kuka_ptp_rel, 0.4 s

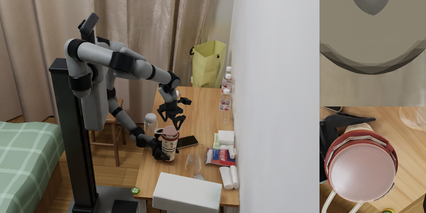R joints -96 29 -103 -91 108 53 10, 376 -102 239, 4 -1 -100, 69 -72 4, 89. L joints 25 10 -33 -87 -14 -25 0, 383 -106 49, 81 -59 -3, -59 -81 0, 68. Camera 474 -1535 1319, -9 82 -56, 99 11 0

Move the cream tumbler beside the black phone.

R: PTP_REL {A1 -2.47, A2 -3.34, A3 -5.09, A4 2.14, A5 1.52, A6 -3.53, A7 -2.99}
R: GRIP(90.0)
L: PTP_REL {A1 0.01, A2 0.01, A3 0.20, A4 0.01, A5 0.05, A6 -0.09, A7 -0.17}
L: GRIP(27.4)
